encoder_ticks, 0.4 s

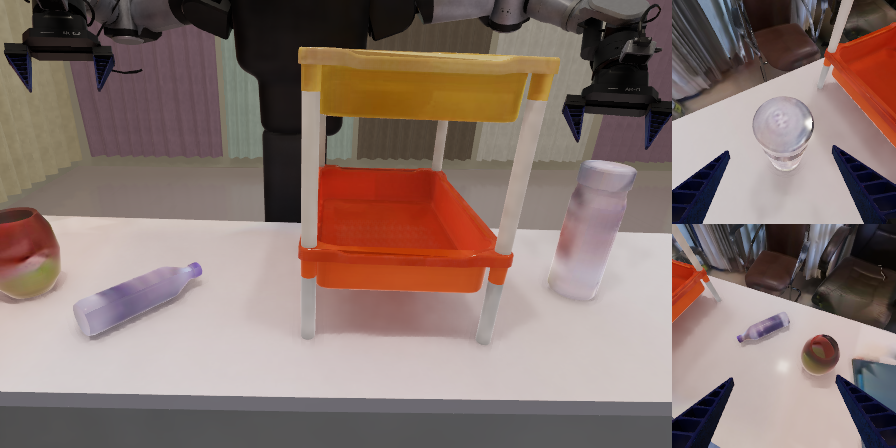R joints 40 -67 -57 -124 -105 58 -114, 334 -408 331, 71 32 -62, 40 -92 -1, 103. L joints 1 99 -17 -59 -14 -56 -4, 413 567 281, 71 -34 -62, -44 -90 0, 103. Camera 1118 51 412, -92 4 -40, 3 100 4
2499,1290,1401,638,848,2704,755,103,2062,3177,1857,1375,1894,1416,2007,103

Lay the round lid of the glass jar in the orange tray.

2499,1290,1401,638,848,2704,755,103,1982,3138,1821,1377,1829,1435,1975,103
